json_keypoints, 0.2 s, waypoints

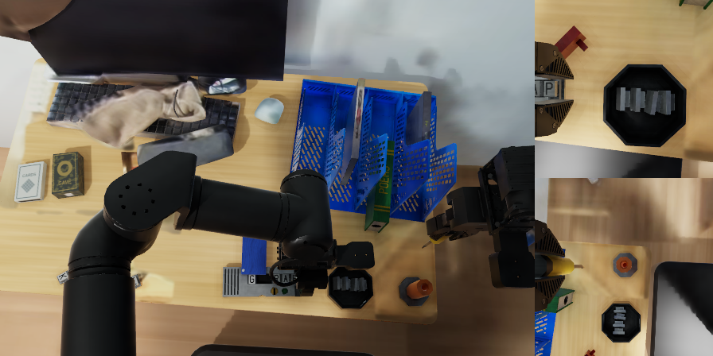R 363 -244 239, 0 0 -100, -7 100 0, 22. L 296 -10 32, 0 1 -100, -100 -7 0, 25. Camera 148 61 1071, 34 2 -94, 6 -100 0
{"right": {"points": [363.3, -243.5, 359.1, 364.7, -264.7, 239.1, 361.9, -222.7, 239.1]}, "left": {"points": [295.7, -11.3, 152.5, 273.2, -11.7, 32.5, 318.1, -8.3, 32.5]}}

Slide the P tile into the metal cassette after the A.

{"right": {"points": [363.3, -243.6, 359.0, 363.9, -253.7, 239.0, 362.6, -233.7, 239.0]}, "left": {"points": [296.9, -13.8, 182.5, 274.6, -14.7, 62.4, 319.8, -11.4, 62.6]}}
